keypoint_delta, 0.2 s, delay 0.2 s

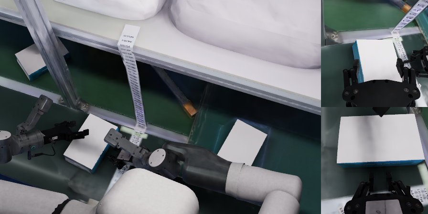R -152 1247 426, -66 66 36, 47 -2 88, 23. L -267 1202 495, 72 52 46, 68 -45 -57, 70. Camera 1279, 0 90 43, 100 0 0

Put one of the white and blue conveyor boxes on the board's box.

R494510504499500495503500503 L486521488504483499510491499
